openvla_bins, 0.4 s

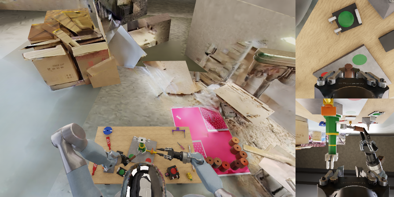R 76 408 1140, -98 -15 12, -20 73 -66, 30. L -147 502 1206, 37 36 86, -63 -58 51, 20. Camera 1676, 2 -68 -74

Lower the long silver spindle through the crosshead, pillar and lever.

128 128 128 128 128 128 75 129 125 131 128 128 128 7
